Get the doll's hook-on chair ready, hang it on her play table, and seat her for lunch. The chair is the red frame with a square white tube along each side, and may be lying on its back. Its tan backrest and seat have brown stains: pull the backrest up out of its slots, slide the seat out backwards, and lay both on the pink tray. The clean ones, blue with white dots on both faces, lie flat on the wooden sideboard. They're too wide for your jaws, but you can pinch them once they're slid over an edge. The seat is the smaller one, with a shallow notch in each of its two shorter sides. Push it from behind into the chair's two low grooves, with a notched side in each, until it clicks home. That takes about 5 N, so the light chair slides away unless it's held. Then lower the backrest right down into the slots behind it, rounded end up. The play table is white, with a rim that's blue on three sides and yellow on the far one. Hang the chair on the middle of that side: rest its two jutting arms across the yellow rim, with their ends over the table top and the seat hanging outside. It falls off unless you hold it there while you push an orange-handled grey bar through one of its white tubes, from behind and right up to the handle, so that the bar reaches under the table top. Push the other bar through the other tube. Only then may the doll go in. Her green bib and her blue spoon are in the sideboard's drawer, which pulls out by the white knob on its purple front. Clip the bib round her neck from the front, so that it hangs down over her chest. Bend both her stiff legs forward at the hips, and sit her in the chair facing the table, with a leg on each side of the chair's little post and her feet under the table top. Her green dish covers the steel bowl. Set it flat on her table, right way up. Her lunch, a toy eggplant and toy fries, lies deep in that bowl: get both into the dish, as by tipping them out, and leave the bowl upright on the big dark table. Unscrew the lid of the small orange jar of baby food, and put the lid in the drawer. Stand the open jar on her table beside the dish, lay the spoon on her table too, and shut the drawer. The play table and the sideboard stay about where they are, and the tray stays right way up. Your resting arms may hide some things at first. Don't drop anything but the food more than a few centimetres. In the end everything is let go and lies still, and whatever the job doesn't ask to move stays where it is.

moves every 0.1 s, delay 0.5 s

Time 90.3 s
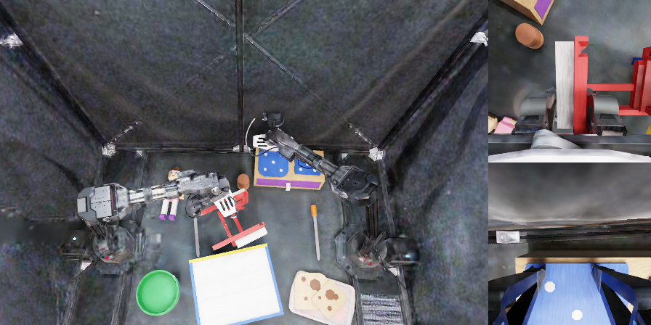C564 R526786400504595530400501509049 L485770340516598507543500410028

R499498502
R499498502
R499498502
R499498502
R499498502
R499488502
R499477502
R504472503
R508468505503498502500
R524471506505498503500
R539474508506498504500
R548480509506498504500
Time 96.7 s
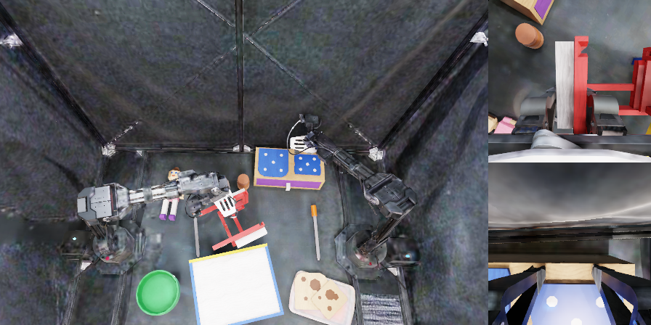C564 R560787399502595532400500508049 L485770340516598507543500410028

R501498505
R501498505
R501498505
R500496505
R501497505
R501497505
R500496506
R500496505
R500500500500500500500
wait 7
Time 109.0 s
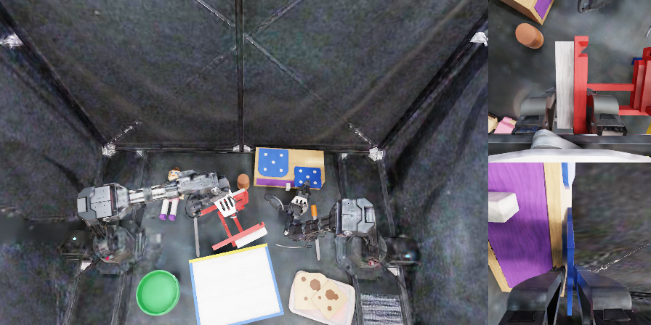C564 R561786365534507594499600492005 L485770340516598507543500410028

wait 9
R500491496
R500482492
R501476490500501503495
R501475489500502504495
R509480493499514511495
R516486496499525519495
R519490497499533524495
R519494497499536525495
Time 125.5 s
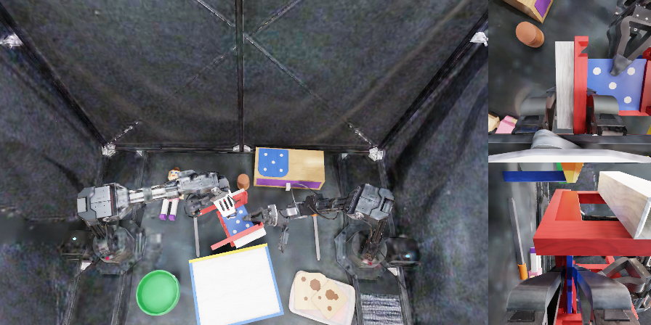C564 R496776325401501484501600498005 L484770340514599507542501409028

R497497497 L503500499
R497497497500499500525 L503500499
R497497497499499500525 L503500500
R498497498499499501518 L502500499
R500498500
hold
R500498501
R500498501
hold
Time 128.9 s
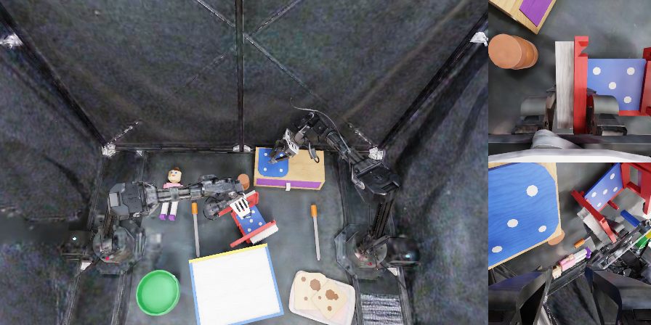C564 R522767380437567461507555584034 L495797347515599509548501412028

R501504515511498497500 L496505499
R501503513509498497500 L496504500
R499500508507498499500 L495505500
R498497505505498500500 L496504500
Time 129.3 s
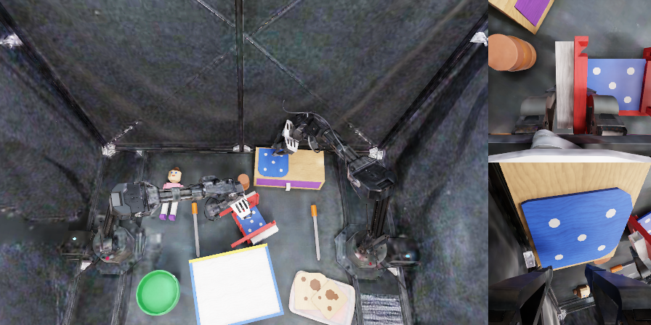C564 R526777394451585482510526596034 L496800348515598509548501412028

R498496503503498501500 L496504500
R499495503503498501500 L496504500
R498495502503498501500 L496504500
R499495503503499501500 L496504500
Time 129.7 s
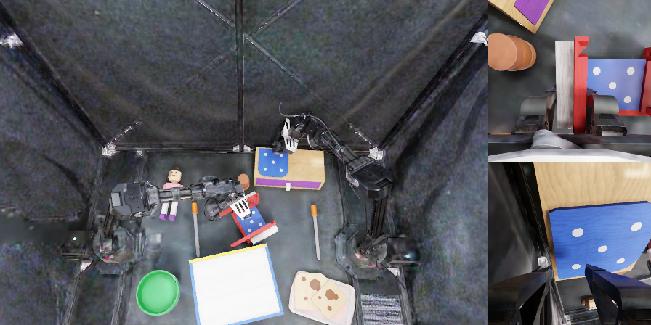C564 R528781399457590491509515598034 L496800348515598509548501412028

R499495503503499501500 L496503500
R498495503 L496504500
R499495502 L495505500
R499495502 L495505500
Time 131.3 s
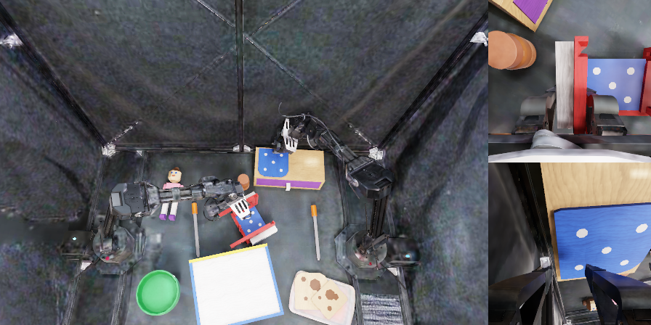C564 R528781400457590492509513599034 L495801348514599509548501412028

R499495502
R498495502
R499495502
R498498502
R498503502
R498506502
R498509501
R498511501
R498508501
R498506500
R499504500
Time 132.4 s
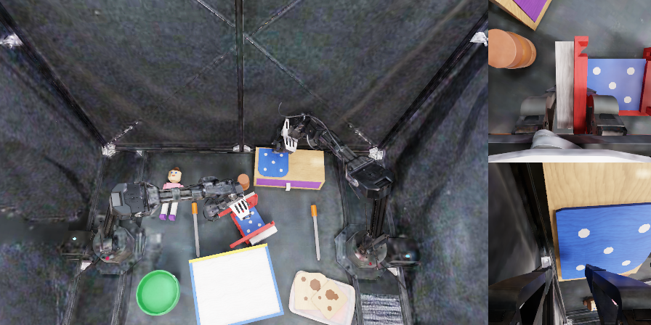C564 R528782400457590493509512599034 L495801347514599509548501412028

R499504499
R499502499
R500503500
R500502499
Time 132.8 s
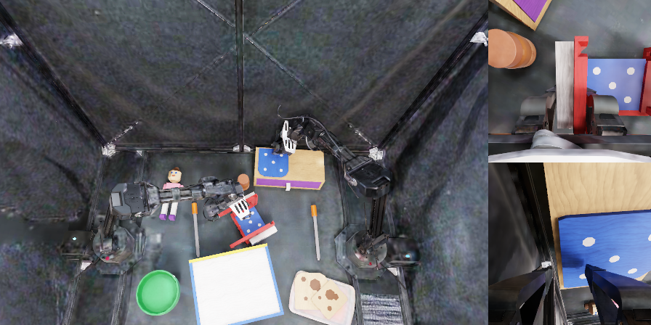C564 R527786401457590493509512599034 L495801347514599509548501412028

R500500499
R500500500
R499499499
R500498500
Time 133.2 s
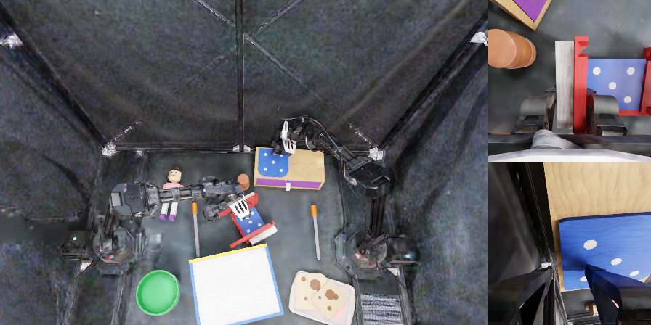C564 R527786401456590493509512599034 L495801347514599509548501412028

R499497499
R500497499
R499496500
R499496500
R499496500
R499496499
R499496500
R500500500500500500500
R500500500
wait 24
R500500494
R500499488
R499499484
R498500481
R498500480
R497498480
R497498485
R498498487
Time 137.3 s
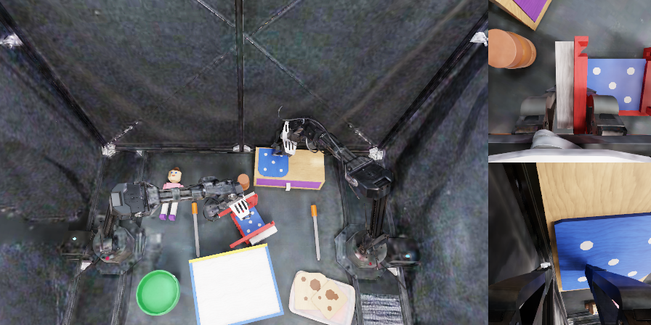C564 R527786400456589494510512599034 L495801347514599509548501412028

R498498488
R498498488
R498498489
R498497489
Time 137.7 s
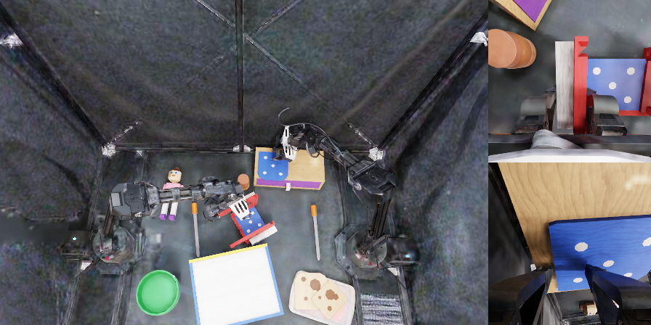C564 R527786394456589494509512599034 L495801347514599509548501412028

R498497490
R499498492
R499498494
R499498496
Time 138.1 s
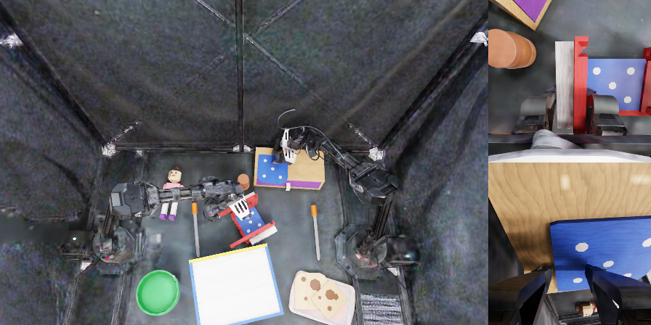C564 R527786391456590493509512599034 L495801347514599509548501412028

R499498497
R499498497
R499497497
R499498497
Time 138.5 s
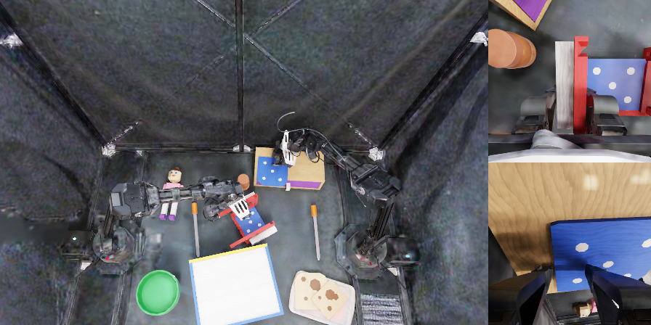C564 R527786389456590493509512599034 L495801347514599509548501412028

R499498497
R499498497
R500500500
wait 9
R500492505
R500486510
R500473510
R501464508
R500457488502501501500
R497449469504500503500
R478448463509495511500
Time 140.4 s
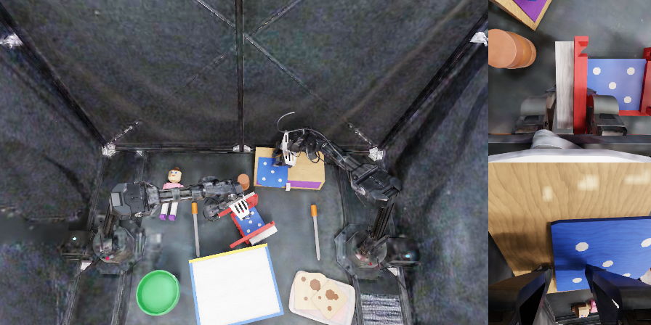C564 R527785388457590492508513599034 L495801347514599509548501412028

R462454464513491518500
R450455473518489525500
R443452478521489530500
R445445481524492532505
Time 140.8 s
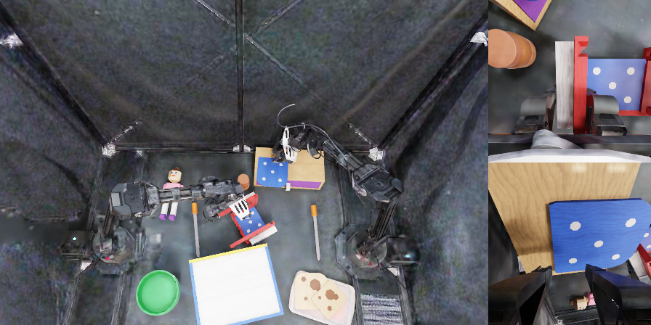C564 R527778388458590491509514599034 L495801347514599509548501412028

R449440482525495532505
R458433482528500532505
R466429482529504532500
R483430486529510528500
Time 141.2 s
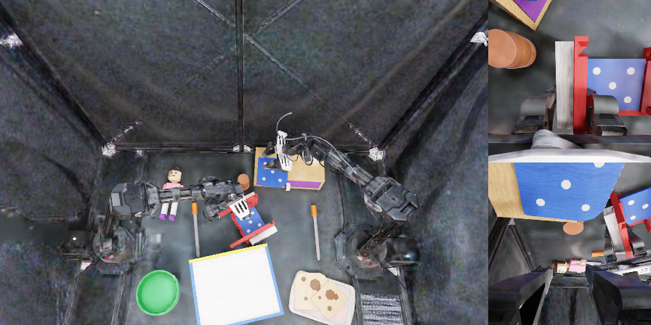C564 R515762375443582498498501600034 L495801347514599509548501412028

R497436491527516524500
R513450498522520517500
R524464502517523511500
R528478504513520505500
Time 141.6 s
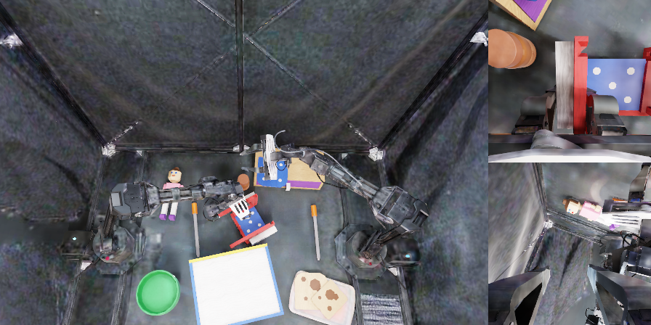C564 R494741367415549516495462592040 L495801347514599509548501412028

R527488505511517501500
R543502504510522492500
R559514503509528485500
R565528498505527480500
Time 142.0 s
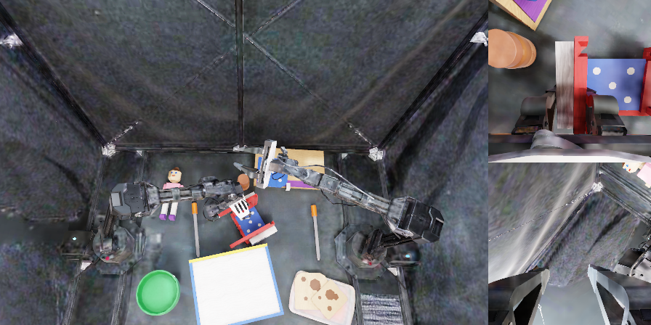C564 R492721362411518542522437574041 L495801347514599509548501412028

R563541496501524476500
R552551496500520475500
R542558495500517475500
R529564496503515477500
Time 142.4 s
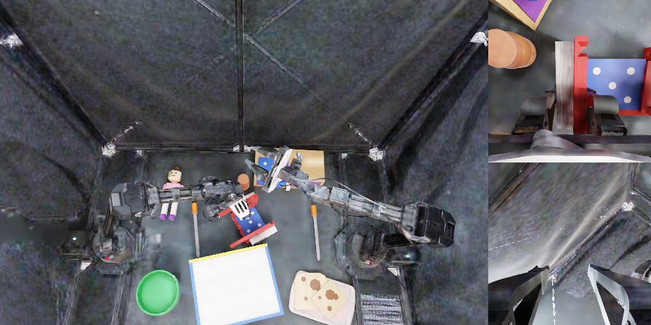C564 R504718361424513564535426557041 L495801347514599509548501412028

R520568497505513479500
R513572496510510482500
R509573494514508483500
R508568490519502486500
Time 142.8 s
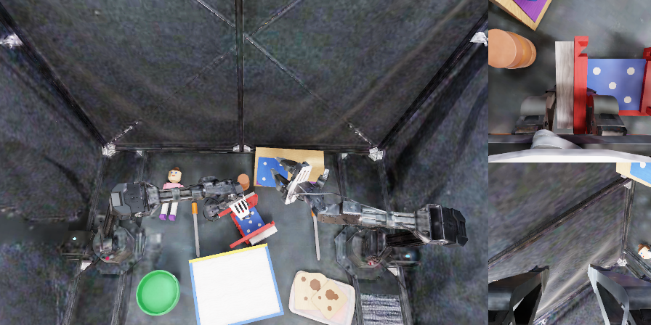C564 R524732358450529581528417547041 L495801347514599509548501412028

R509562488522498488500
R508549486521493491500
R507540485519490492500
R503526493514491495500
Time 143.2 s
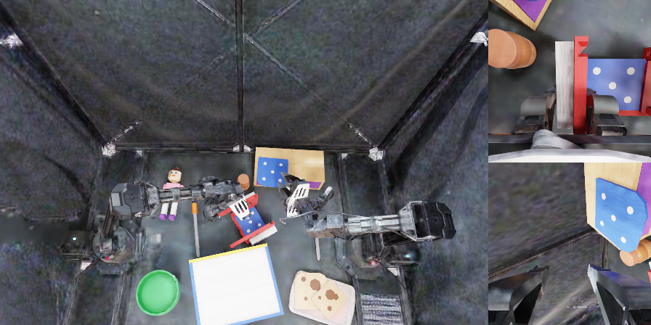C564 R530756356470535589517410541041 L495801347514599509548501412028

R500517501510493496500
R498509510506496496500
R498505518504499497500
R499504518503501497500
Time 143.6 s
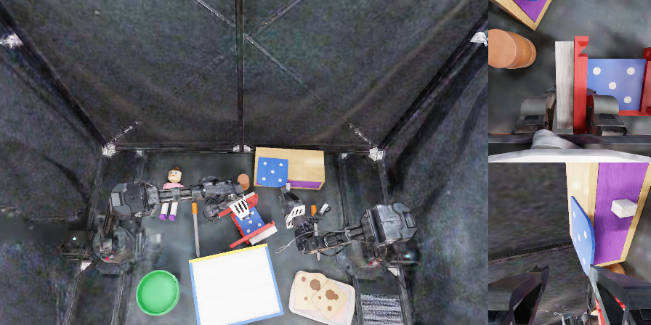C564 R533776351473520594508403523041 L495801347514599509548501412028

R500503516502501497500
R499502510
R500501506
R501501504
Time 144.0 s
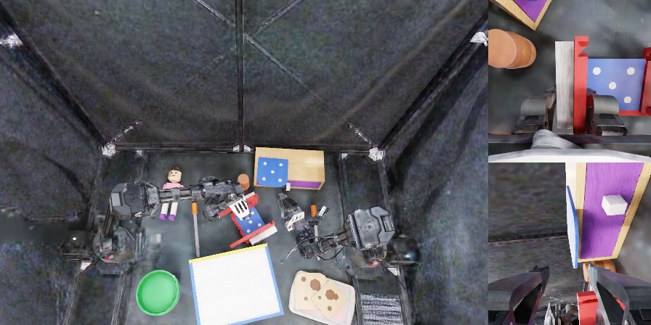C564 R532782349464510593504401512041 L495801347514599509548501412028

R502501504
R501501504
R501500504
R501500504
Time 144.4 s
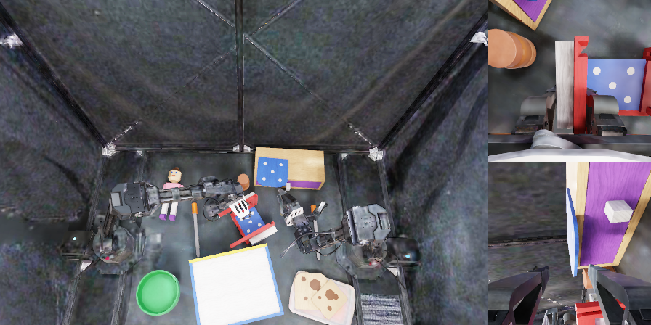C564 R531783354464510593502401511041 L495801347514599509548501412028

R502500504
R502501504
R501501504
R501501504
R502500504
R502500504
R502500504
R502500504
R502500504
R502500504
R502500504
R502500504
R502500504
R501500504
R501500503
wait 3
R499501509
R498502516
R497502521
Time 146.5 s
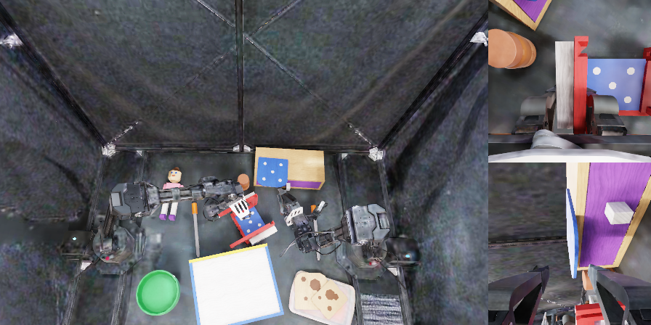C564 R531783354464510593501401511041 L495801347514599509548501412028

R495502521
R493502519
R493502517
R493501514
R494501511
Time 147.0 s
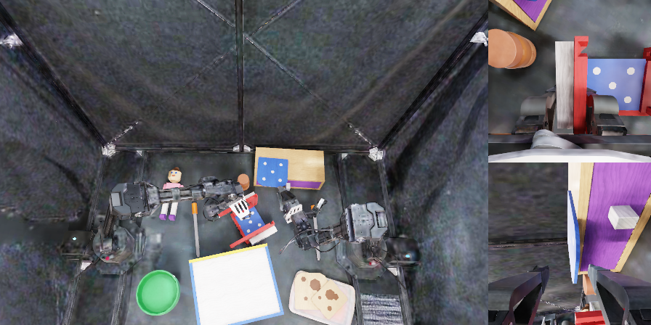C564 R531784358464509593500400510041 L495801347514599509548501412028

R496501506
R498500502
R499500500500500501460
R499500500499500501460
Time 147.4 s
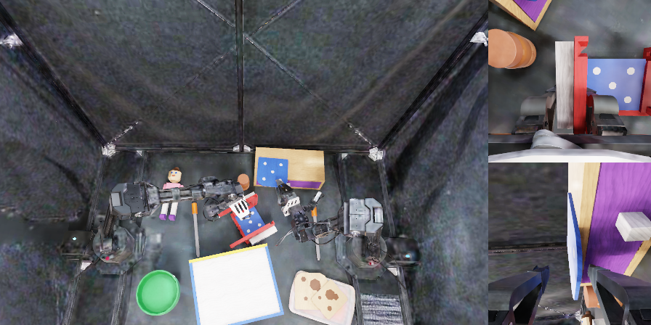C564 R529784364465509593500400510041 L495801347514599509548501412028

R499499500500500501474
R500499500500500501494
R500498500500500501495
R500499500500500501495
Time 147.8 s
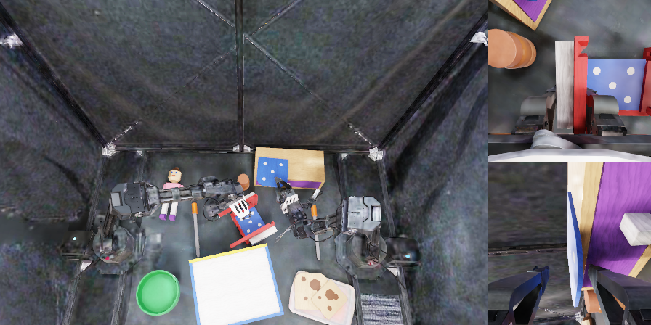C564 R528785367465509593500400510041 L495801347514599509548501412028

R499499500500500501495
hold
hold
hold
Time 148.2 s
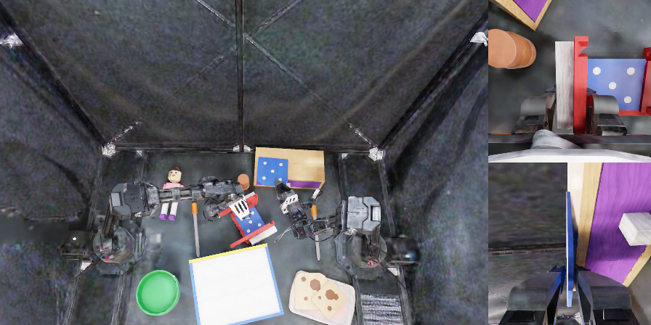C564 R528785367465509593500400510005 L495801347514599509548501412028

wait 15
R500488500499500501496
R500477501499501501496
R500463508498510509496
R500456514496518517496
R502454514491525524496
R503455510487527526496
R501459502482526528496
R500464495480524528496
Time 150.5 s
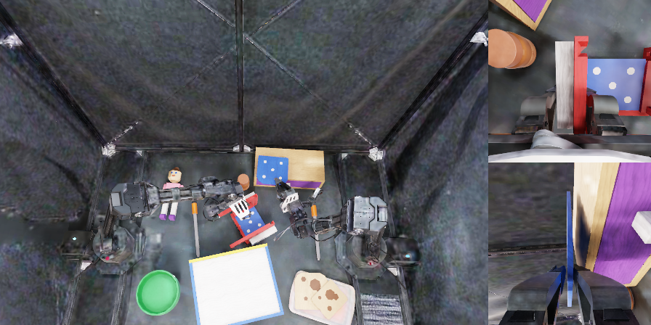C564 R528780367467509594503401510005 L495801347514599509548501412028

R494469485476520528496
R490472478473516527496
R486476469470511526496
R485481465469509525496
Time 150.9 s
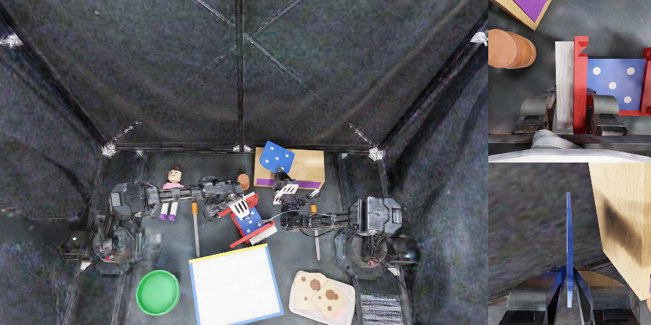C564 R529767372490511599529405514005 L495801347514599509548501412028

R483487456466506525496
R482492449464504525496
R483495448467501521496
R484496450471499518496
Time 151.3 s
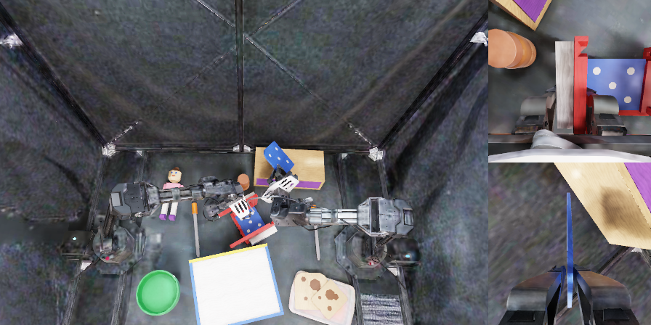C564 R528756368509542590567430526005 L495801347514599509548501412028

R485495459477498515496
R486493465481498513496
R488492473486498510496
R491492479490499508496
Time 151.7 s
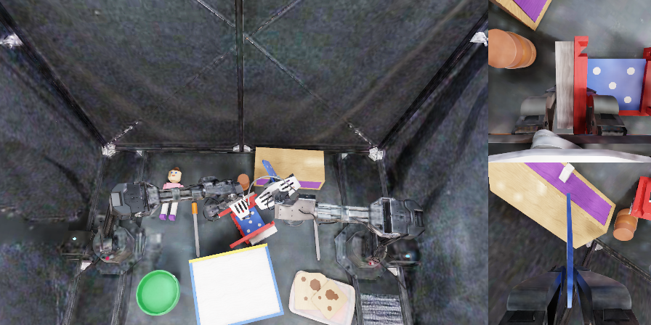C564 R524753356502572569584462538005 L495801347514599509548501412028

R493495486494499506496
R494499491496499505496
R495499495498499504496
R497498497499499503496
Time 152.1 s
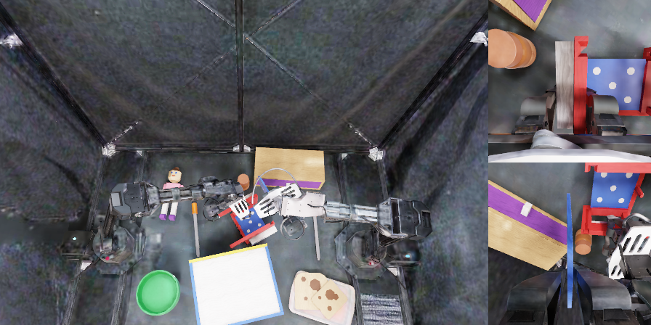C564 R519754340487589543589491545005 L495801347514599509548501412028

R498498497
R498498498
R498498498
R499498499
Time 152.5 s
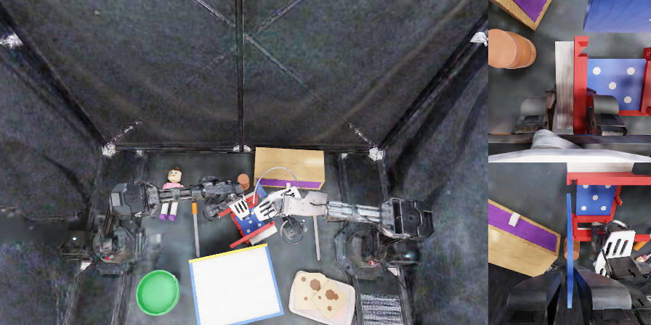C564 R517753336482591537589499546005 L495801347514599509548501412028

R498498499
R498498498
R499498498
R499498498
R499498499
R498498498
R498498499
R499498499
R499498498
R498498498
R499498499
R498498498
R498498498
R498498499
R498498498
R498498499
R498498499
R499498499
R499498498
R499501497
R498504496
R498504496
R498505495501500502496
R498506495
R498505496
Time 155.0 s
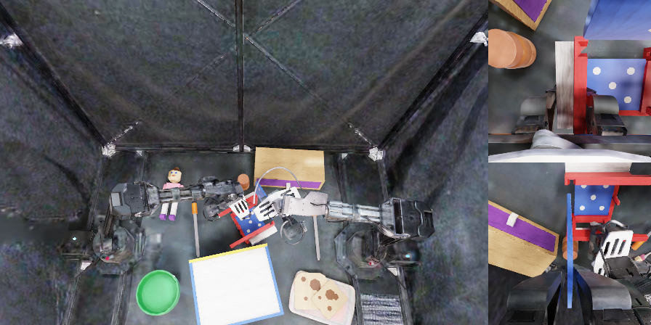C564 R517754336482591536588499547005 L495801347514599509548501412028

R499505497
R498506498
R498504497
R498505497
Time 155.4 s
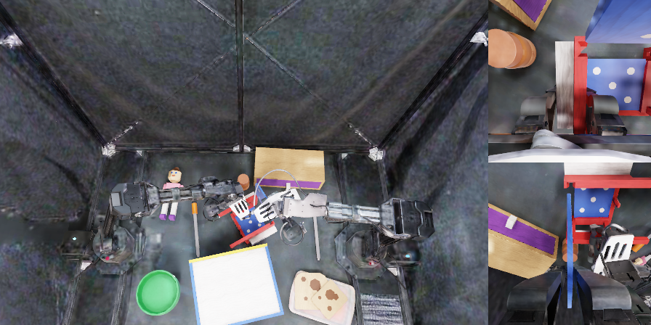C564 R517756335482591537589499546005 L495801347514599509548501412028

R499506497
R498506498
R498506498
R498507498
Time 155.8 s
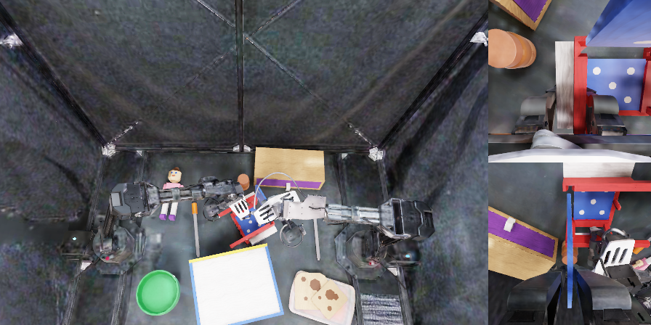C564 R517758335481591537589499546005 L495801347514599509548501412028

R498506498
R498507498
R498508498
R498508498
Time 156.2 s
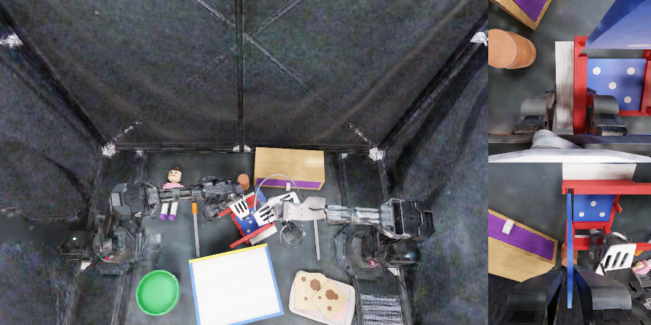C564 R517760334481591537589499546005 L495801347514599509548501412028

R498509498
R499510498
R499509498
R498510498
